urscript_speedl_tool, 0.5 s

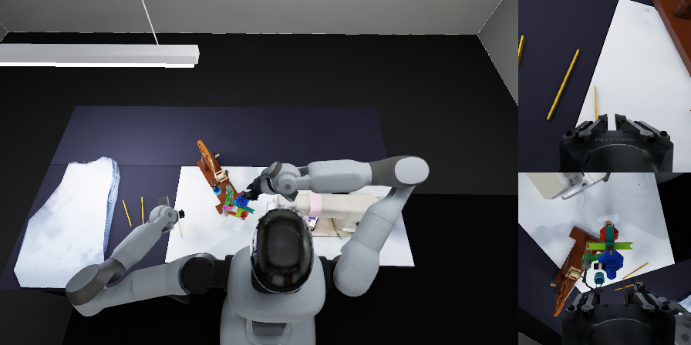R -56 1026 498, -47 85 24, -45 1 -89, 35. L -399 1353 533, -4 91 40, 96 -7 26, 13. Camera 1427, 0 87 50, 100 0 0

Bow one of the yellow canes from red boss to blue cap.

speedl(in_tool([0.000, 0.002, 0.001, -0.01, 0.00, 0.00]), a=5) # right
rq_move(166) # right
speedl(in_tool([0.005, -0.035, 0.029, 0.12, -0.09, -0.03]), a=5) # left
rq_move(224) # left
